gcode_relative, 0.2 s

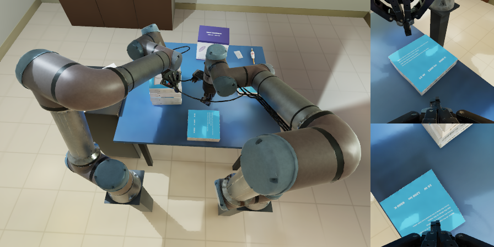R 391 -76 180, -4 -2 -100, 84 -55 -2, 0. L 464 88 179, -39 -39 -83, -73 68 2, 0. Camera -189 28 986, 49 1 -87, 5 -100 2

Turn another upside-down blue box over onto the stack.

T1 G91 G1 X-2.9 Y-8.1 Z-6.3 A2.1 B2.1 C2.6 S0.4
T2 G91 G1 X-8.0 Y-3.3 Z-6.4 A2.3 B1.9 C3.3 S0.0
